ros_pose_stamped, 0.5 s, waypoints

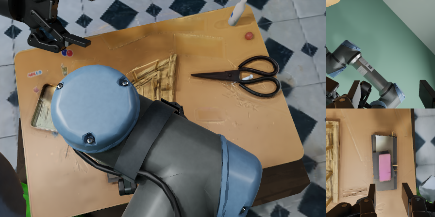R 432 23 152, 0 -1 -100, -100 5 0, 34. L 638 44 275, -52 -85 0, 60 -37 71, 70. Camera 344 -20 722, 28 -5 -96, -18 -98 0
right_pose: {position: {x: 0.4323, y: 0.0234, z: 0.1523}, orientation: {x: 0.688, y: -0.726, z: 0.000, w: 0.004}}
right_gripper: {position: 0.0343}
left_pose: {position: {x: 0.6385, y: 0.0442, z: 0.2754}, orientation: {x: 0.703, y: 0.084, z: -0.437, w: 0.555}}
left_gripper: {position: 0.0699}

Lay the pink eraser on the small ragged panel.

finished: true
